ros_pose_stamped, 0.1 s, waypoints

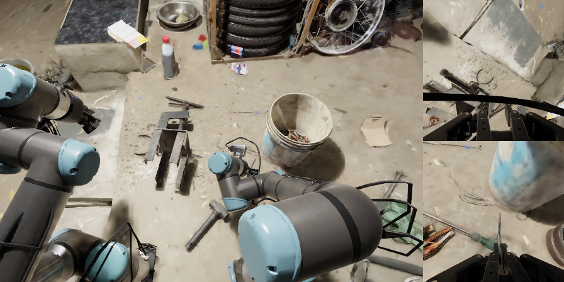R 374 -192 71, 31 -47 -82, -43 -84 32, 7. L 377 342 437, 49 -1 -87, 70 60 39, 30. Camera -88 -15 989, 56 -1 -83, -1 -100 1
right_pose: {position: {x: 0.3744, y: -0.1918, z: 0.0714}, orientation: {x: 0.937, y: -0.184, z: 0.208, w: 0.211}}
right_gripper: {position: 0.0069}
left_pose: {position: {x: 0.3770, y: 0.3419, z: 0.4367}, orientation: {x: 0.431, y: 0.866, z: 0.109, w: 0.231}}
left_gripper: {position: 0.0298}

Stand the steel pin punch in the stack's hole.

right_pose: {position: {x: 0.3692, y: -0.2189, z: 0.0864}, orientation: {x: 0.950, y: -0.071, z: 0.150, w: 0.265}}
right_gripper: {position: 0.0003}
left_pose: {position: {x: 0.3770, y: 0.3419, z: 0.4368}, orientation: {x: 0.433, y: 0.865, z: 0.111, w: 0.231}}
left_gripper: {position: 0.0295}
